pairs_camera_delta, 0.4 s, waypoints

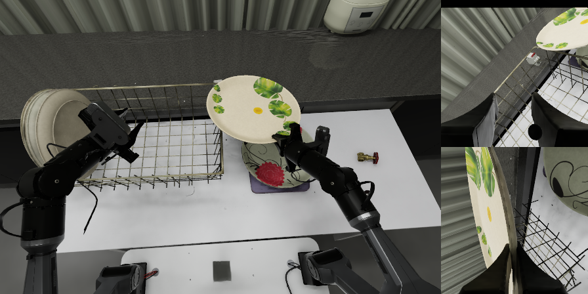R 166 -27 678, -41 -45 79, 8 85 52, 3. L -213 -63 546, 35 -57 74, 67 71 23, 41. Camera 865, 0 -47 -88

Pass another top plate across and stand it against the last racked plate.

R: position x=-50 y=-47 z=-36 rotation rx=+4.9 ry=-5.4 rz=-7.5 grip=-3 | L: position x=+26 y=+6 z=+13 rotation rx=+4.4 ry=-7.3 rz=+8.0 grip=+7
